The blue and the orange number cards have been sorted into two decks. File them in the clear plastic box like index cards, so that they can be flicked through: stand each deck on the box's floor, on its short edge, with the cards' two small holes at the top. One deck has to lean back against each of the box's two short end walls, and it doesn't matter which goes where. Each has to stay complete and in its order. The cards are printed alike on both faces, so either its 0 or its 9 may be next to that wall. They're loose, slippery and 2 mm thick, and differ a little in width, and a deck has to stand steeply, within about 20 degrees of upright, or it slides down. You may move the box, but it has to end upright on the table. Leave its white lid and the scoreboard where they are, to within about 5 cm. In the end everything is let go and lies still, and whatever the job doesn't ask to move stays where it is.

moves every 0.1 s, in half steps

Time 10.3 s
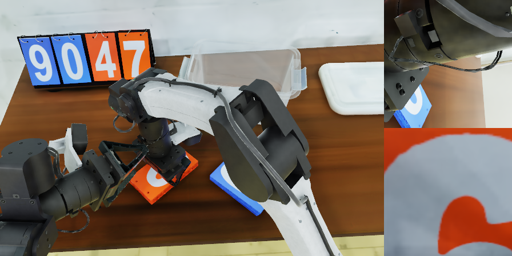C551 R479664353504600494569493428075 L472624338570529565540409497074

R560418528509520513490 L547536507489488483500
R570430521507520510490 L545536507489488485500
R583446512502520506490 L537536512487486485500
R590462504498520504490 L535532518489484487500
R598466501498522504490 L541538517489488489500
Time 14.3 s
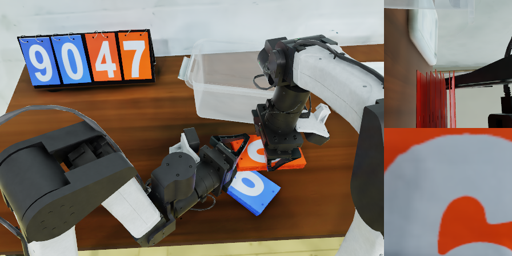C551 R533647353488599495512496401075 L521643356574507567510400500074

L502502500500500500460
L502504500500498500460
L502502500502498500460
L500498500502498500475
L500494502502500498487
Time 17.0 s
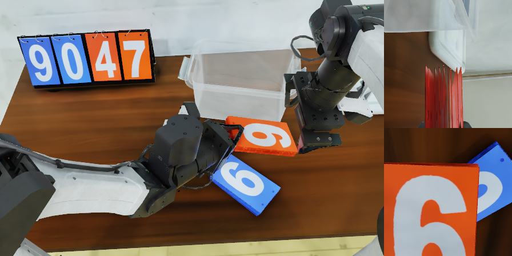C551 R544625354483597515509517402098 L519632362569526567533406502016

R512484503518492505475 L492394527516510525500
R516492501518492505475 L492396529516510527500
R514494501518492505488 L492398527516510523500
R514496501518490505500 L492394531518510525500
R516498503520490505500 L488396533516510529500
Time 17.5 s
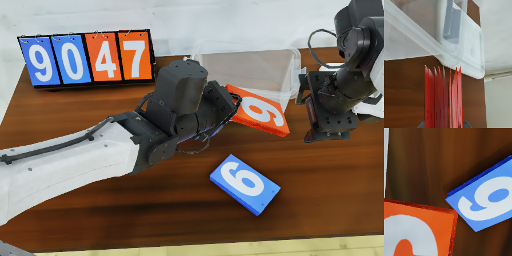C551 R548622355480593530509532406073 L517617369564540565554416498016

R514502503518490505500 L490408531518510525500
R514504503518490505500 L490414537518510527500
R516504503522490507500 L489434543513508537500
R512504503516490505500 L490450537510508529500
R512504501518490505500 L489444545514506531500
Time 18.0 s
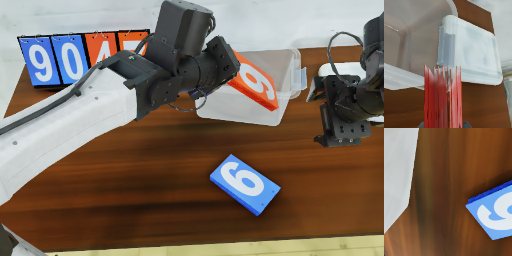C551 R553622356476587544508547412073 L515602376559548565570429490015

R515506507524490506500 L481448551513506539500
R520508505526490506500 L480450567515504545500
R520506505529488508500 L477454574519502547500
R518506507529486508500 L477470576519502551500
R516508505529486508500 L475482578520502553500
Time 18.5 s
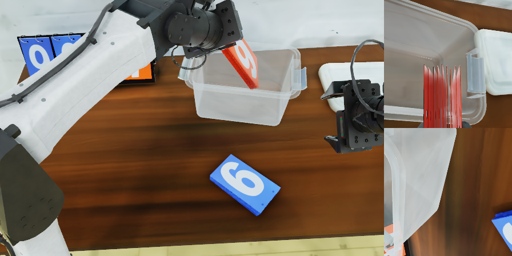C551 R559623358473575561506564424073 L514594389545560566587453483015

R510506505527486508500 L473496582520500553500
R504504504522486507500 L471506580517498551500
R498502502514488505500 L474506558515498539500
R494502500508490503500 L475508548512498533500
R496502502506492502500 L475506540510498527500
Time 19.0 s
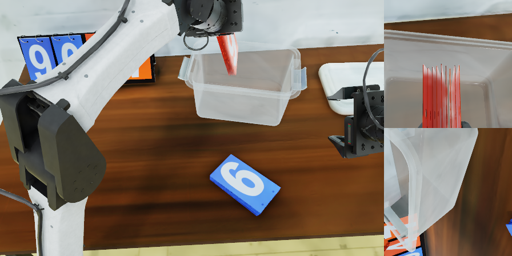C551 R561623358469566568505573432073 L513596401531563571595477479015

R498502502506492502500 L477506540508496526500
R500504502506494502500 L478512534506496524500
R498504502504494500500 L482510523503496518500
R496504502502494500500 L481506519503496514500
R498502502502494500500 L481502519503496512500
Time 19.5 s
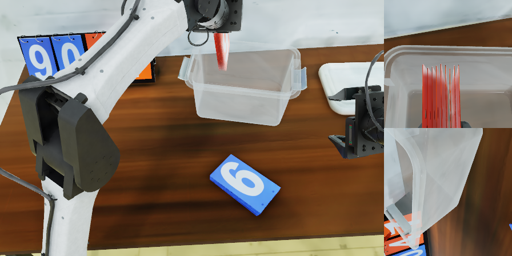C551 R561623358467564570505575434073 L512598406523564573597490478015

R498502502 L481504521503496512500
R498504502 L481508521503496514500
R498504502 L483510519503496514500
R500506502 L485508515501496512500
R500506502 L485504511501496508500
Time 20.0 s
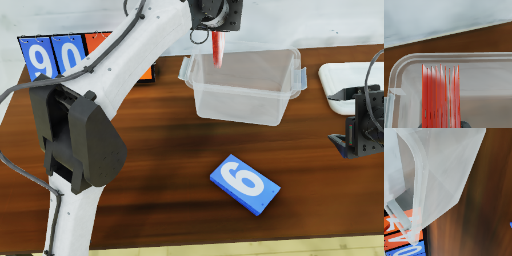C551 R561623359466563570507576435073 L511599410519564575597497478015

R500506502 L486500507
L486500505
L486500505
L488500505
L488502505
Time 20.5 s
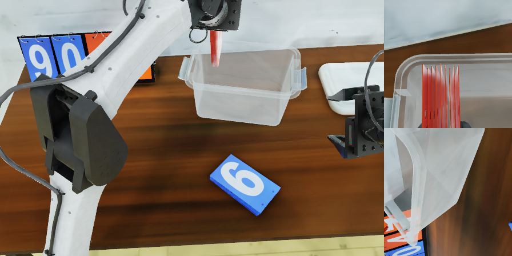C551 R561623359466563569507575435073 L510599410517564575598499479015

L494502502
L498502500
hold
hold
hold
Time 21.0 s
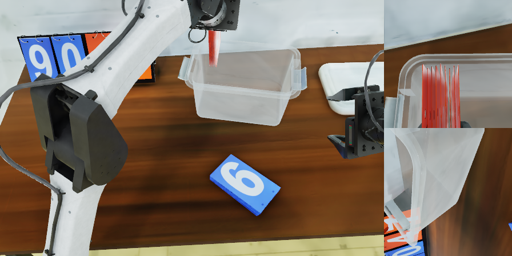C551 R561623359466563569507575435073 L509599410516564575598499479015

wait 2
L500508502
L500516504498500498500
L499540510492500499500
L495568516486500499500
L497594522480502499500
L501612522476504498500
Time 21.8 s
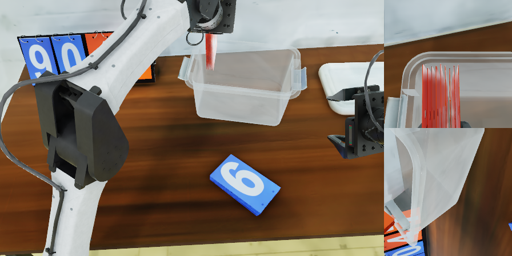C551 R561623359466563569507575435073 L508604413515565574598499481015

L505604518478504497500
L507600516480504495500
L507596516480504493500
L505592512480504493500
L503592510480504493500
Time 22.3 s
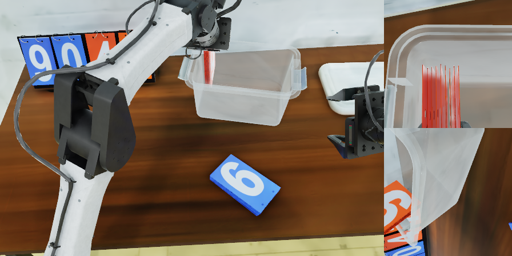C551 R561623359466563569507575435073 L507622419516574566598497480015

L503584508482504493500
L504576506482504493500
L504560500486504495500
L506552498488504495500
L506542496489504493500
